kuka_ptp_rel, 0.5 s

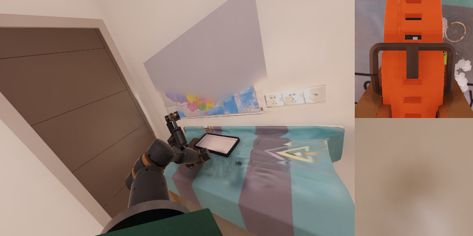R joints 117 -88 73 77 -8 -50 -157, 515 -419 -253, 54 1 -84, -2 -100 -2, 72. L joints -142 -54 27 -96 17 138 -53, 226 835 93, 0 1 -100, 73 68 1, 12. Base. Head 77 37. Camera 199 39 609, 11 94 -31, 90 -23 -38

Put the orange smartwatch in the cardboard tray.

L: PTP_REL {A1 -3.42, A2 -3.95, A3 14.19, A4 2.05, A5 -7.63, A6 -1.09, A7 9.79}
L: GRIP(0.0)
SET_base({forward 0.0, left 0.0, turn_left 0.05})
